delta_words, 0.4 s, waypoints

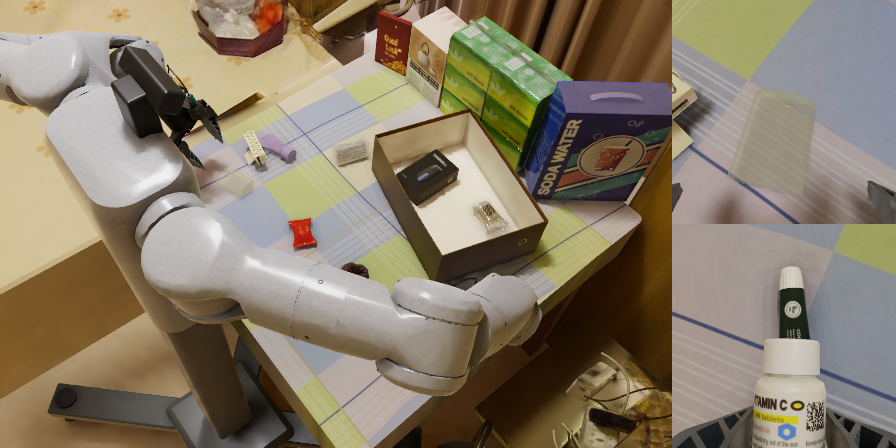R 179 1115 493, -33 93 17, 51 2 86, 27. L -276 1080 937, 50 85 -18, -35 0 -94, 83. Camera 1174, 0 82 57, 100 0 0

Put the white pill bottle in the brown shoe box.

R right 12 up 90 away 33 tipaway 1 cw 4 tipright 4 close 27 L right 0 tipaway 0
